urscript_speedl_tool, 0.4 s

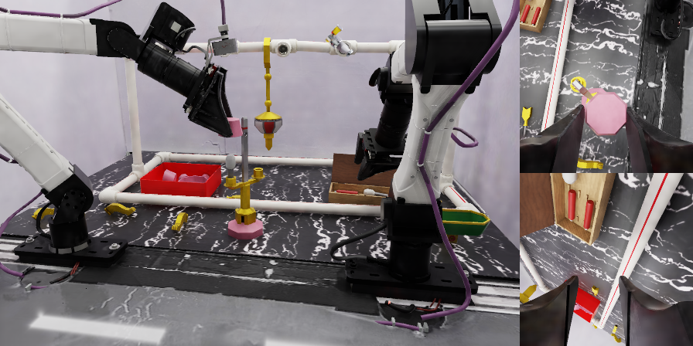R 238 267 848, 0 87 48, 0 48 -87, 45. L -58 145 731, 87 50 -1, -2 1 -100, 45. Camera 383, 0 31 95, 100 0 0

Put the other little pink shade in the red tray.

speedl(in_tool([-0.184, 0.037, -0.160, 0.25, 0.14, -1.14]), a=5) # right
rq_move(128) # right
speedl(in_tool([0.092, -0.009, -0.057, 0.05, 0.03, -0.03]), a=5) # left
rq_move(176) # left
